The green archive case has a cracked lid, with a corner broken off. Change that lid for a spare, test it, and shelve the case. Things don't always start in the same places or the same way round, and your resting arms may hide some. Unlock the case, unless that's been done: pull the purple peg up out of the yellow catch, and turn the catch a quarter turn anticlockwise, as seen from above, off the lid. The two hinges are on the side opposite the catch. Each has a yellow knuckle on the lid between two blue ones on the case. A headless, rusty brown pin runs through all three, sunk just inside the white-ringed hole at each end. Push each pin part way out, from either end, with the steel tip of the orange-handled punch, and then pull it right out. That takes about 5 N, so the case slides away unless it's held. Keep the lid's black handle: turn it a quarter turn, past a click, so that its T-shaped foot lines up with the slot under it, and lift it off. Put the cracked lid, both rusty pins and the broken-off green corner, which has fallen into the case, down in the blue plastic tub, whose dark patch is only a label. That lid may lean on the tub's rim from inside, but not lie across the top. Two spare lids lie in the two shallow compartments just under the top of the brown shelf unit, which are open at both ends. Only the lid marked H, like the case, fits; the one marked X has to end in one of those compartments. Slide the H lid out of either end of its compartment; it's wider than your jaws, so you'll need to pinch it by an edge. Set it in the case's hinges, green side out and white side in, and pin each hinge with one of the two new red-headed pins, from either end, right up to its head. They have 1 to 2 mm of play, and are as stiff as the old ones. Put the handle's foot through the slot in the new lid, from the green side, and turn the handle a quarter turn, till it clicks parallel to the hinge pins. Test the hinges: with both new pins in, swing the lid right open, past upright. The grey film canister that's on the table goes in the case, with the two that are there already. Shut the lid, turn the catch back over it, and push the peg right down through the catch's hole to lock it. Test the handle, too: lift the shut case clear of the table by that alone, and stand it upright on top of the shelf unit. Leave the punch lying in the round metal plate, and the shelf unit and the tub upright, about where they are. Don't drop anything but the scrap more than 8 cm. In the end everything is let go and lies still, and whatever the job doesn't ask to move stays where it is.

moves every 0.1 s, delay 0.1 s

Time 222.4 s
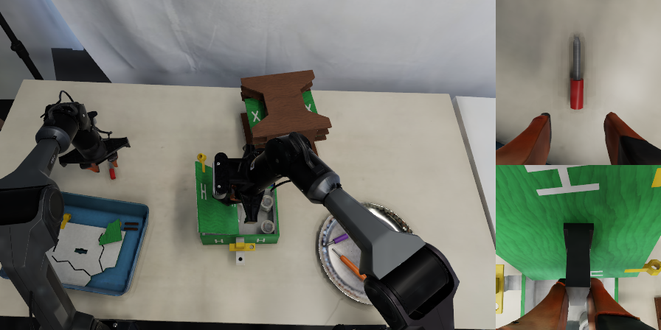C563 R496678324460591505497493600014 L411707355500600502593499536036

R503507502
R502507502
R502507502
R502505502
R502503501
R502502501
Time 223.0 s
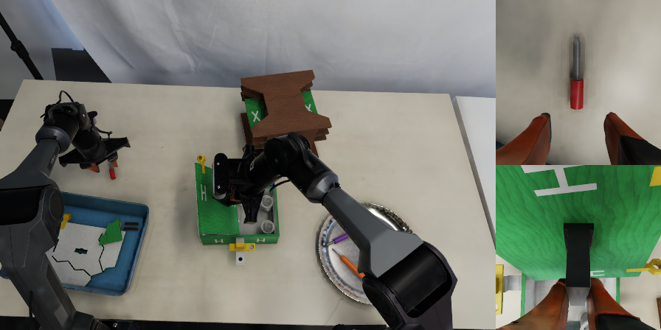C563 R496679324460592505498494600014 L411707355500600502593499536036

R502502501
R502502501 L509483493503501501500
R502502501 L518467487506501503500
R502502501 L527452479510502503500
R501502501 L530444476512501504500
L529445470514501503500
L528448466514501503500
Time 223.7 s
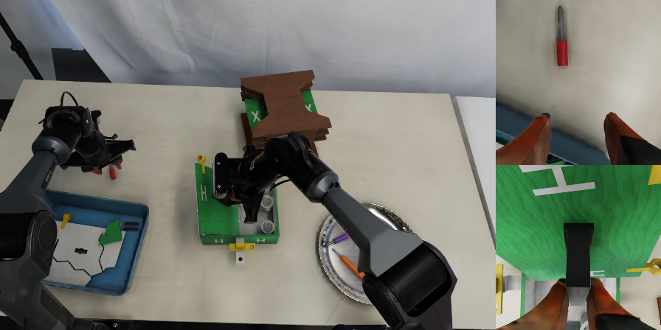C563 R496680324460592504498494600014 L419693346497599510595500533036

L527452461515501502500
L526455459516501501500
L532457463518502500500
L537458468520503499500
L543458472522505496500
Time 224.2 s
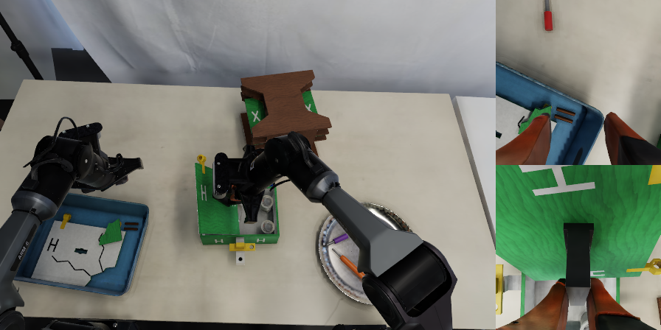C563 R496680324460592504498494600014 L431674329495595530596496528036

L545458473523505493500
L542459471522506490500
L540461470522506488500
L534464468520507485500
L530465467519507483500
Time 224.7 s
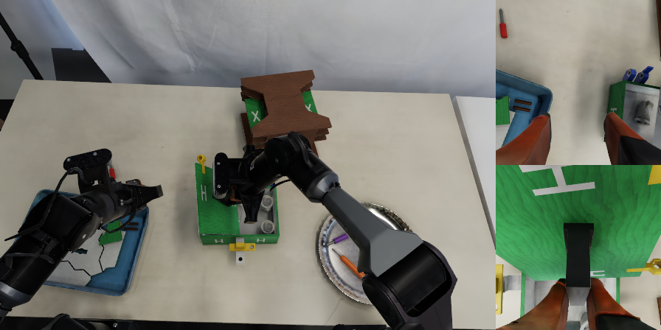C563 R496680324460592504498494600014 L448658314509583555597479515036

L525467467516507481500
L523469467514508480500
L524479474510507483500
L527488481506506486500
L531503493500504493500
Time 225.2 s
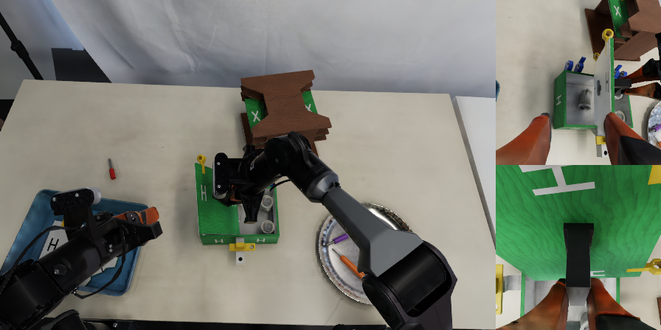C563 R496680324460592504498494600014 L458648300534567566590456498036

L534513502497502498500
L533517506495501502500
L527516506496501503500
L522514505497500502500
L520510505498500501500
